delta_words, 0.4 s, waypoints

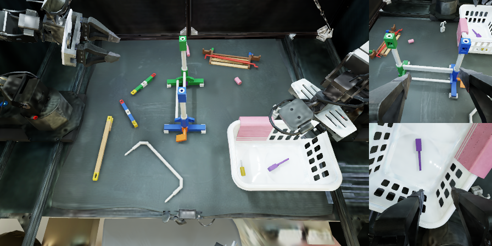R 278 498 261, -11 99 -5, -45 0 89, 31. L -179 377 431, 93 36 12, 14 -4 -99, 59. Camera 674, -2 87 50, 100 2 0

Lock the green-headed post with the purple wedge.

R right 15 up 7 near 30 tipnear 3 cw 2 tipleft 7 close 1 L right 0 tipaway 0 open 1
